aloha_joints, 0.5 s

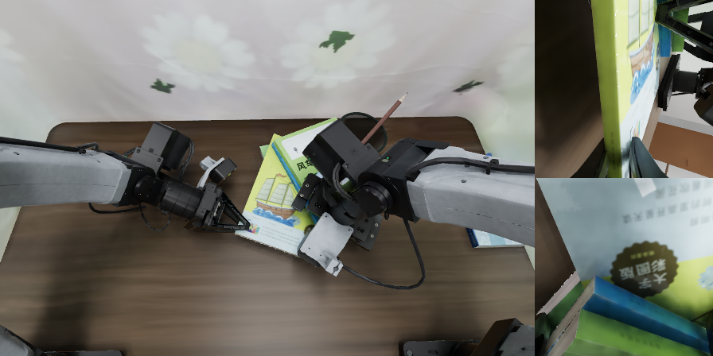R joints 40 94 53 -38 0 -110, 239 -119 40, 15 13 -98, 48 86 19, 98. L joints -26 111 49 -10 63 -21, 228 38 46, -27 -86 -43, -11 -42 90, 14. Camera 55 -2 566, 46 -2 -89, -3 -100 1
[-0.462, 1.937, 0.857, -0.178, 1.101, -0.373, 0.14, 0.697, 1.642, 0.929, -0.655, -0.005, -1.926, 1.00]

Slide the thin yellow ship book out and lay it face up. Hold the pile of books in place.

[-0.446, 1.956, 0.798, -0.236, 1.172, -0.206, 0.00, 0.692, 1.673, 0.907, -0.654, -0.008, -1.932, 1.00]
